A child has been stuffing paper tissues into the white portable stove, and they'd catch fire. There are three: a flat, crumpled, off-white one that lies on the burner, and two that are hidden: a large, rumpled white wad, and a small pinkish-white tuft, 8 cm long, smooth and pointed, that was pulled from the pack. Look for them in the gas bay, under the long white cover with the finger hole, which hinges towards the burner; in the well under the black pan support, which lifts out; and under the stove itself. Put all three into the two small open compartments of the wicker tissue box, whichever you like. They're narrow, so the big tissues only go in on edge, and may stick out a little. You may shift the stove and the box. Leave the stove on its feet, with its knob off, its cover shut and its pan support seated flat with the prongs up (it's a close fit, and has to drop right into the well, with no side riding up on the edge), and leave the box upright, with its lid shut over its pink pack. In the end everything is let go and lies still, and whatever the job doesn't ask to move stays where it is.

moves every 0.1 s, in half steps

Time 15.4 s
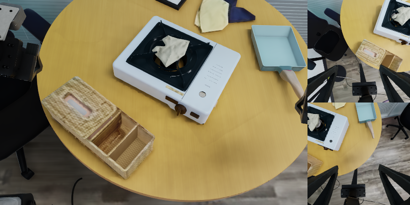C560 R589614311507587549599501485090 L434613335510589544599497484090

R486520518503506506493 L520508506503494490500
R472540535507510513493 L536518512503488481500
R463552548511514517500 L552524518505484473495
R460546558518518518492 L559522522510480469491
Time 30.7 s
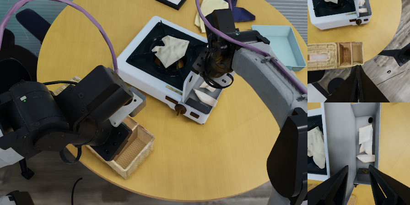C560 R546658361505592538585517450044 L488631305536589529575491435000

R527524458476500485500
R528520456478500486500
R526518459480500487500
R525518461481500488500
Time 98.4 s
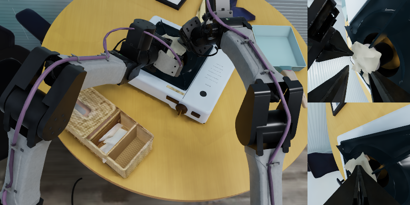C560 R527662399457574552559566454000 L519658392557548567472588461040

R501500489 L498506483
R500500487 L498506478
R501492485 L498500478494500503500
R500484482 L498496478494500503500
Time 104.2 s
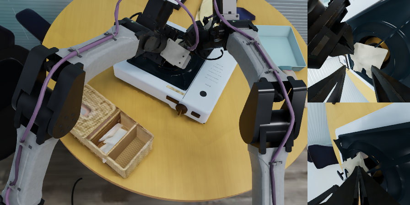C560 R528664396446571545560570461000 L520655390543573553459568439054

R499486502 L493552496490498511500
R499488502 L493552496490498511500
R499488502 L491548495490498511500
R500488500 L494532495494500508500
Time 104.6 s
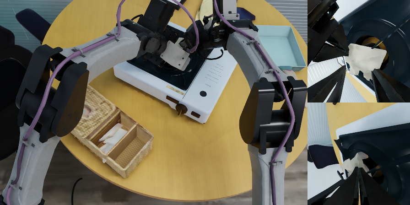C560 R528663396446571546560570461000 L520658391541575552458566438054

R500492500 L494526495495500506500
R500492500 L495524493495500506500
R500494500 L495524493495500506500
L495524493495500504500
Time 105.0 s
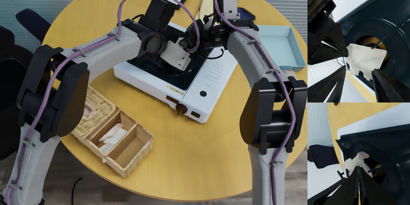C560 R528662396446571546560570461000 L520658391541575552458566438054

L494522495495500504500
L495522493495500504500
R501498503 L496518495495500504500
L498516499495500504500
R503498504 L499512502495500504500
R503500506 L501508503
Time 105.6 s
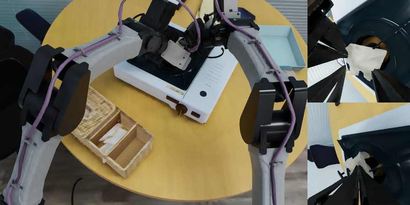C560 R527661397446570547559571462000 L520658391540576552458565437054

R504506505 L498502499
R503512504 L497496496496498503500
R504520500 L497490496
R504522500 L497488496
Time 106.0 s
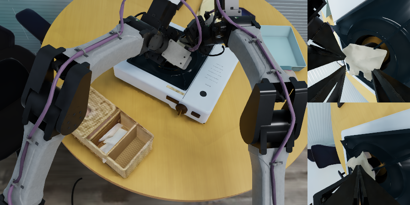C560 R527659397446570547559571463000 L520658391539577551457564436054

R504522500 L494486490495496502500
R504522500 L491486486495494502500
R504522502 L489484483496494500500
R503522499 L490482481496494500500
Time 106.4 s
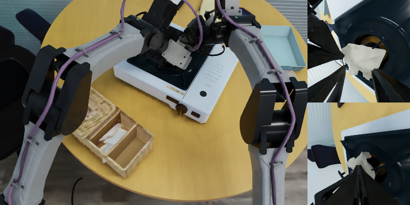C560 R528659397446570547559571463000 L520658391537578551458563435054

R502522501 L486484475496494500500
R500524500 L484484471495494502500
R500524500 L481486467495494502500
R500518500 L484482471495494502500
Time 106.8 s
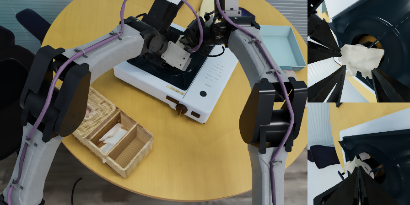C560 R528661397446570547559571462000 L518659389534579551459561433054

R501508498 L487488473
R500504500 L490492477
L491492477
L493496478
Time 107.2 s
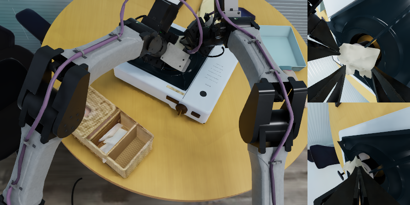C560 R528661397446570546560571462000 L517660388533580551459561432054

L496498482
L498494487
L499490493
R500494500 L499490493
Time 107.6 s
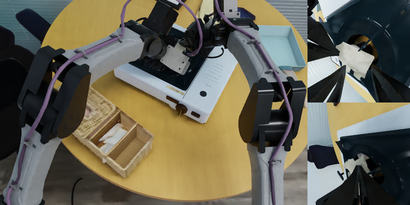C560 R528663397446571546560570461000 L517661387532580550459559431054

R500494500 L499490493
R500494500 L497488494
R500494500 L497488494
R500494500 L497488492
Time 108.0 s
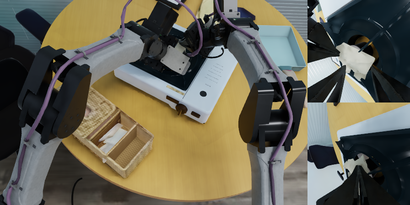C560 R528663397446571546560570461000 L518661387533580550459560431054

R500494500 L495488493
R500494500 L495488493
R500494500 L495488493
R500494500 L497490494
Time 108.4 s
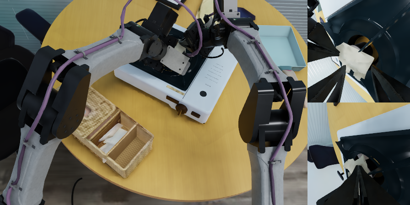C560 R528663397446571546560570461000 L517661387533580550460560431054

R500494500 L498490495
R500494500 L500490496
R500494500 L501492498
R500494500 L500494500
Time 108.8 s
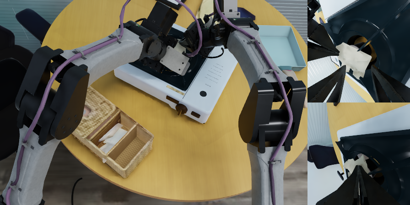C560 R528663397446571546560570461000 L517661386533580549460559430054

R500494500 L501494503
R500496500 L501494503
R500496500 L502494501
R500496500 L504494502
R500496500 L504494502
R500496500 L501494503
R500496500 L501496503
R500496500 L503496504
R500496500 L504496502
R500496500 L503496504
R500496500 L501496503
L501496503
L503498504
L502502505503504499500
L503504506
L503506506504506497500
L504508509507508495500
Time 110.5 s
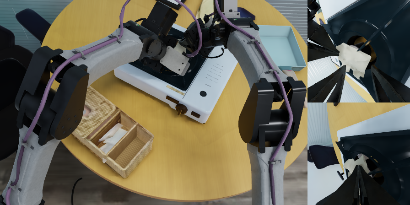C560 R528663397446571546560570461000 L517661386534580549459560431054

L505510512508508493500
L503508515511510492500
L502508517514510491500
L501506519515510490500
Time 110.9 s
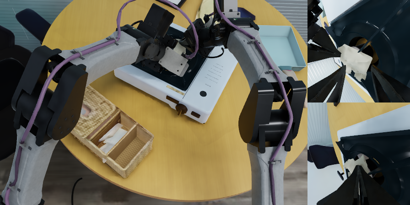C560 R528662397446571546560570461000 L518661387539577551458564436054

L501506519516510490500
L502506517513506493500
L501506516509504496500
L498506512506500497500
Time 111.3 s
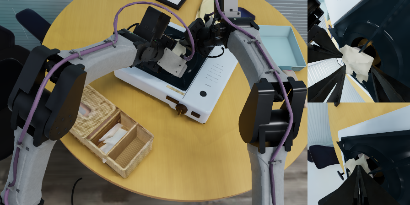C560 R528662397446571546560570461000 L519661387543573553458568440054

L498506512
L496506512
L496506512
L497506510
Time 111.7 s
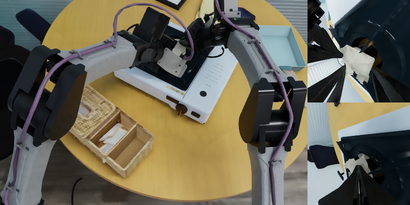C560 R528662397446571546560570461000 L519661388544572554459569441054

L495506509
L496506507
L497506505
L499506502
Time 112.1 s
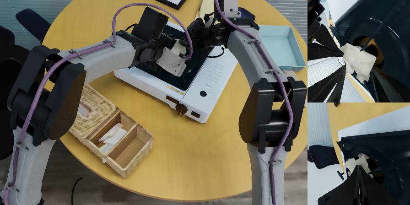C560 R528662397446571546560570461000 L518661389544571554459570441054

L500506500
L500506500
L500506500
L500506500
L500504500
L500504500
L500504500
L500506500
L500504500
L500504500
L500504500
L500504500
L500504500
L500504500
